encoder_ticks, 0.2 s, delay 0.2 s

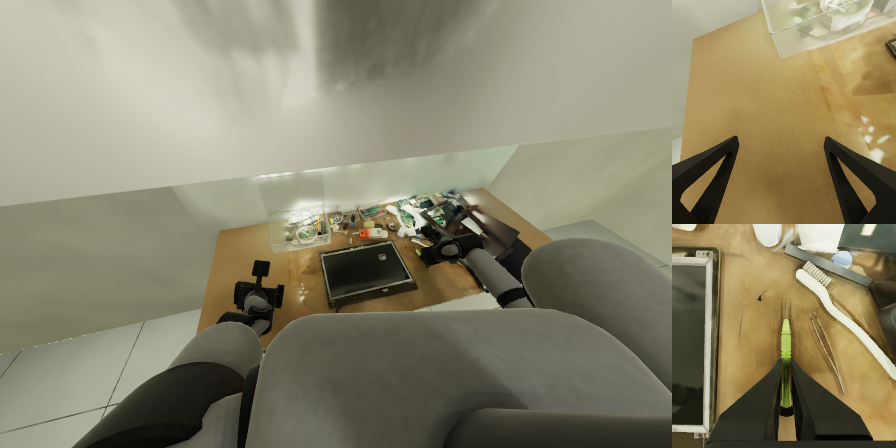R joints 7 41 -1 -106 24 58 -14, 481 -321 21, 42 11 -90, 24 -97 -1, 9. L joints 55 44 18 -149 27 41 16, 344 280 79, 72 14 -68, -1 -98 -21, 89. Torso joints 678. Base. Camera 64 61 672, 69 -3 -73, -3 -100 2
2132,2519,2035,839,2317,2706,1889,9,2669,2548,2258,349,2360,2514,2235,89,678,0,0,2048

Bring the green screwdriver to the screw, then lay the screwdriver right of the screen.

2132,2513,2032,849,2311,2697,1888,4,2669,2548,2258,349,2360,2514,2235,89,678,0,0,2048
